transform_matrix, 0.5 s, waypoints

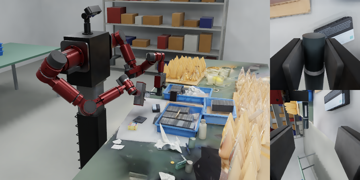R 376 54 165, -4 90 -43, 2 -43 -90, 46. L 430 260 113, 0 -11 -99, -3 -99 11, 22. Camera 945 -1676 869, -32 88 -34, 94 34 0
right matrix: 0.999 0.015 -0.037 0.376 0.040 -0.434 0.900 0.054 -0.002 -0.901 -0.434 0.165; gripper: 0.046
left matrix: 0.999 -0.033 -0.002 0.430 -0.033 -0.994 -0.109 0.260 0.002 0.109 -0.994 0.113; gripper: 0.022

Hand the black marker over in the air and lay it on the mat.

right matrix: 0.999 0.015 -0.037 0.376 0.040 -0.434 0.900 0.054 -0.002 -0.901 -0.435 0.165; gripper: 0.044
left matrix: 0.999 -0.048 -0.002 0.417 -0.048 -0.999 -0.001 0.331 -0.002 0.001 -1.000 0.026; gripper: 0.016
